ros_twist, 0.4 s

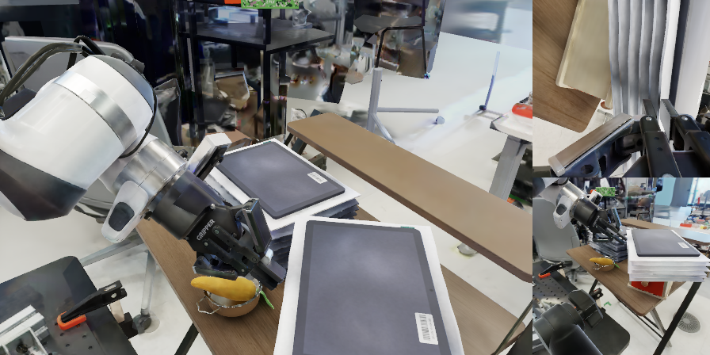R 489 -96 179, 47 -67 -57, 41 -41 82, 13. Camera 240 -432 572, 50 70 -51, 81 -58 0

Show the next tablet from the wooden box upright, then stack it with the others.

twist: {linear: {x: 0.004, y: -0.004, z: -0.001}, angular: {x: 0.00, y: 0.00, z: 0.00}}
gripper: {position: 0.013}
